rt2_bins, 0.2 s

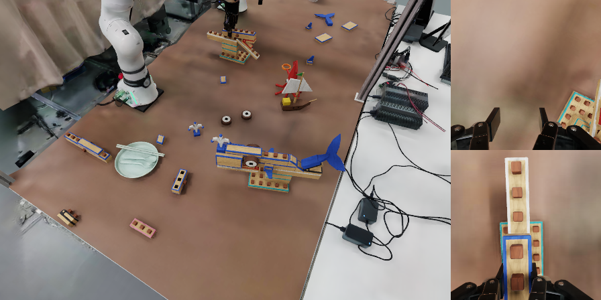R 222 11 146, -2 1 -100, -4 100 1, 32. L 294 218 247, -1 1 -100, 45 -89 -1, 52. Camera 838 -1160 901, -28 50 -82, 88 48 -1

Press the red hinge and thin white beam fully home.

0 128 128 128 128 129 128 254 128 128 128 128 128 128 103
